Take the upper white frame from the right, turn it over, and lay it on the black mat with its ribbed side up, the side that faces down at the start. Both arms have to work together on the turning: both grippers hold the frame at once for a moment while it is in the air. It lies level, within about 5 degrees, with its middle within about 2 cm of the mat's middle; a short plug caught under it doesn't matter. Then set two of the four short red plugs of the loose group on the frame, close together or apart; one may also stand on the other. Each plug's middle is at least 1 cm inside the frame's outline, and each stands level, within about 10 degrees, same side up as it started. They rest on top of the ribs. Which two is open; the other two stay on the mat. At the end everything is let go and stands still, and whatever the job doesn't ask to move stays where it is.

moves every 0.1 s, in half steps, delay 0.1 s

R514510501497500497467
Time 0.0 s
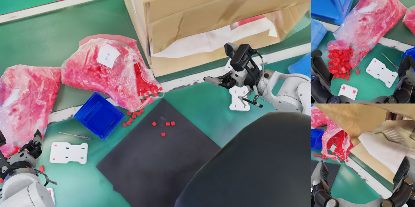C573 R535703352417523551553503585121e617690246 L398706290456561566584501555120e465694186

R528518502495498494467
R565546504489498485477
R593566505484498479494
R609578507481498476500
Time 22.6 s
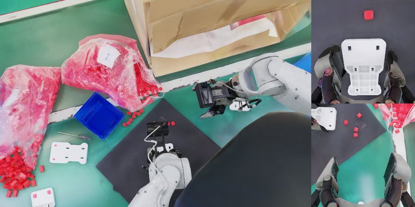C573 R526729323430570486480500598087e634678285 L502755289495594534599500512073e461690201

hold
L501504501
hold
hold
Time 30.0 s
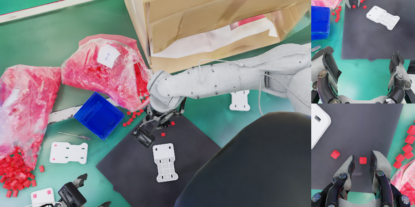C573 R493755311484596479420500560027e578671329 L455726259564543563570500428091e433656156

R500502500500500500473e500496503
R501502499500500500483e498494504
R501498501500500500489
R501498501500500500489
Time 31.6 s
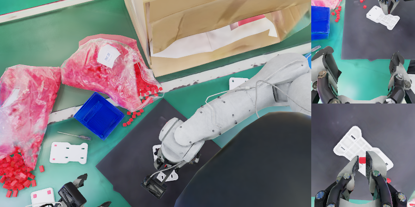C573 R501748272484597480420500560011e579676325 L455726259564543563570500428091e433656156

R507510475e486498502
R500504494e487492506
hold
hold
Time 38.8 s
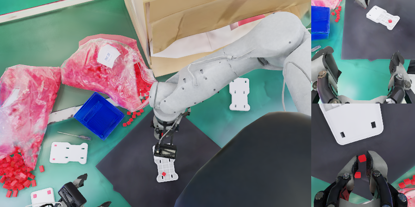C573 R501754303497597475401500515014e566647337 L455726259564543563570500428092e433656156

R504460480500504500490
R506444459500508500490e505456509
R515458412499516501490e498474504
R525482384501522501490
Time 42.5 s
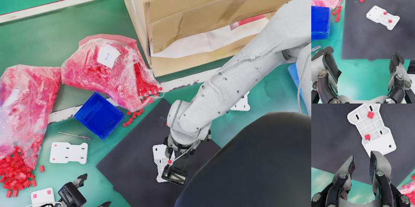C573 R513735287492597476407501536026e574639340 L455726259564543563570500428092e433656156

R506470522
R500486506
R498494504
R499496501
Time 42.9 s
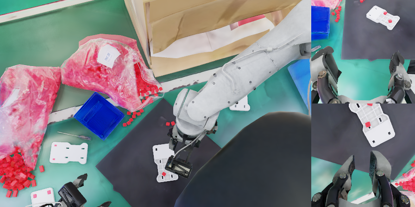C573 R514731289491597476407501538026e581637340 L455726259564543563570500428092e433656156

hold
hold
R497498503
hold
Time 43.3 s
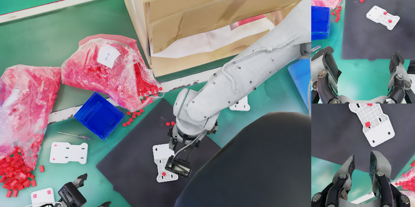C573 R514731289491597476407501538026e581637340 L455726259564543563570500428092e433656156

hold
hold
hold
hold
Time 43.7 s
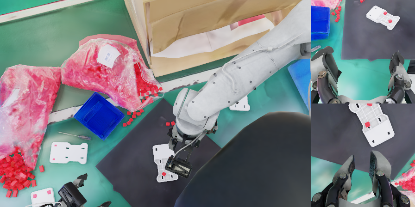C573 R513731289491597476407501538026e581637340 L455726259564543563570500428092e433656156

hold
hold
hold
hold
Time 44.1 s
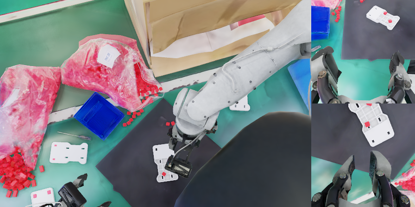C573 R513731289491597476407501538026e581637340 L455726259564543563570500428092e433656156

done
